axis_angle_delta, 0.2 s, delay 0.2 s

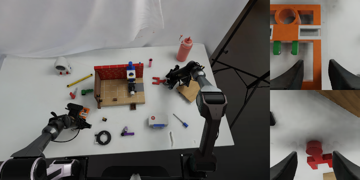R 480 -214 32, 18 46 -87, -92 38 1, 50. L 223 285 53, 24 -8 -97, -27 -96 1, 34. Camera -7 -10 940, 42 0 -91, -3 -100 -1

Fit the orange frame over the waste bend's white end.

right position: 0.2 0.8 -1.3; rotation: -0.58 -0.74 0.33 0.6; gripper: 5.0
left position: 0.4 -0.3 -1.2; rotation: 0.09 -0.28 -0.96 0.8; gripper: 3.5
